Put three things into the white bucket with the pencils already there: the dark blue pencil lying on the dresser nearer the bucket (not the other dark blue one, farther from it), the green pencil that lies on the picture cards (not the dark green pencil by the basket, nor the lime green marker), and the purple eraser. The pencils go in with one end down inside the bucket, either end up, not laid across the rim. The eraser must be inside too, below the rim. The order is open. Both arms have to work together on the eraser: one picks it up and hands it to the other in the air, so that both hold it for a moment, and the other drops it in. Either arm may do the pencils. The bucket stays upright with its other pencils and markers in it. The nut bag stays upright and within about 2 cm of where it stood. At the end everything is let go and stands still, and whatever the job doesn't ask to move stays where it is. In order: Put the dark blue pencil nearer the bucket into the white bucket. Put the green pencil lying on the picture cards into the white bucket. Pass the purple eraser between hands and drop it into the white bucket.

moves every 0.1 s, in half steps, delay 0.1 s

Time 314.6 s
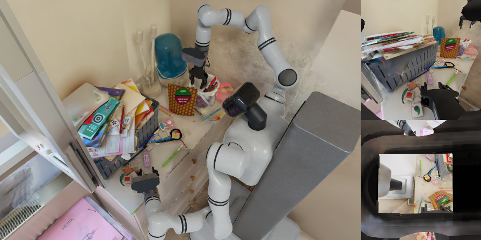C551 R522702464495599491420501560045e575632482 L466749380477548585597508522047e534723320

R491494482491498508500 L496514513
R491494482491498508500 L497516516
R494496487492500506500 L499512516500502500500
R495496488494500506500 L500510515
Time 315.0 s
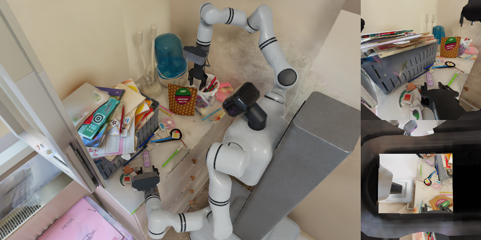C551 R520701461490598485419501559045e578633484 L465752383478547585597508521047e535723320

R495496490494498504500 L498508512e501496490
R495496490494498504500 L499508510e502494486
R495498490494500504500 L497508503
R497498491 L498508506502502501500
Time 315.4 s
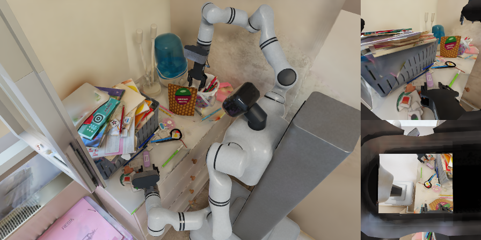C551 R519701459487597481418500558045e579634485 L465754386478547585598509520047e535723319

R497496495497500503500 L500506506
R497498495 L501500504
Le503496490
Le503496490
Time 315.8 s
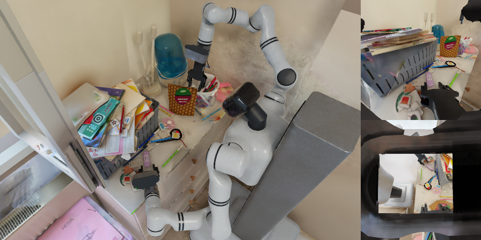C551 R518701458485597479418500558045e580634485 L465755387479546586598508519047e534723319

hold
hold
hold
hold
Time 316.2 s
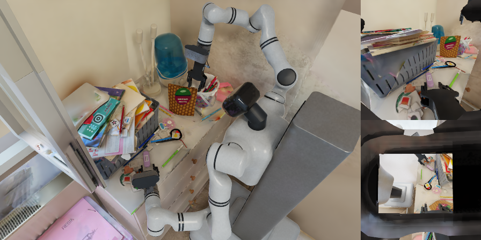C551 R518701457485597479418500558045e580634485 L465755386479546586598509519047e534722319

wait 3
L494508517
L490516532500502500500
L493512527
L495508522
L495510522e494496494
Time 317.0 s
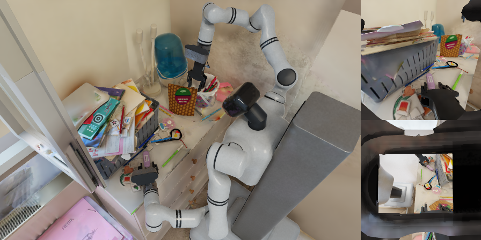C551 R518701457485597479418500558045e580634485 L464757391480547586598509519047e533723320

L495510523e493496489
L492508512
L495506509
L499506510
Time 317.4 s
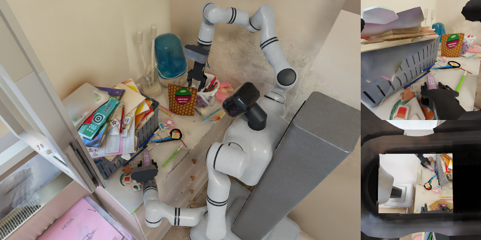C551 R518701457485597479418500558045e580634485 L463759395480546586598509519047e532723319

L498506512
L498506512e493494489
L498506512e492494487
L495504503
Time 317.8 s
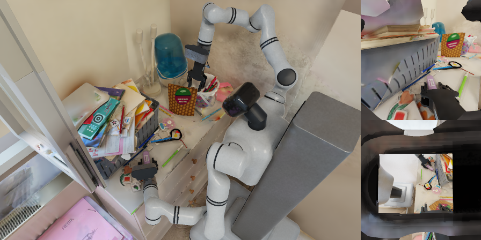C551 R518701457485597479418500558045e580634485 L463760397480546586598509518047e531723319

L497502501498500499491
L500502500500502500491
L499502502499502502489
L499502502500500500493
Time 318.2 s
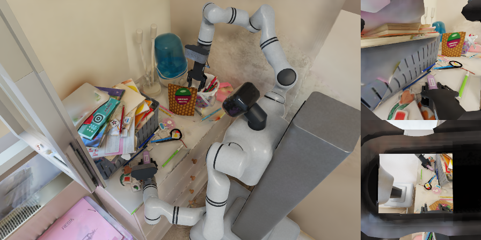C551 R518701457485597479418500558045e580634485 L462760397480547586598509518038e531722318

L499500502500500500477e497494489
L500500500500500500480e497494489
L497500495500500500485
L500500500500500500485
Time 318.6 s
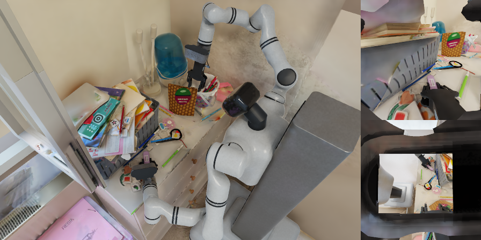C551 R518701457485597479418500558045e580634485 L462760397480547586598509518029e531722317

L501500503500500500485
hold
hold
hold
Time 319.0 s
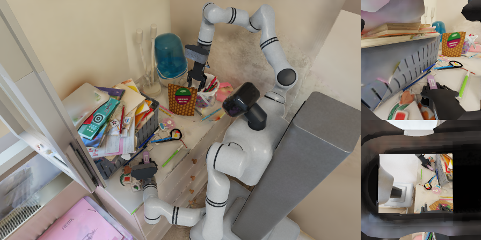C551 R518701457485597479418500558045e580634486 L462760398480547586598509518029e531722317

hold
R494504487492496504505 L511480499500502500490
R485510474482492509505 L520460498500504500490
R484512472480492508500 L533452509501512498490
R487512475483494507500 L540452519501516498490
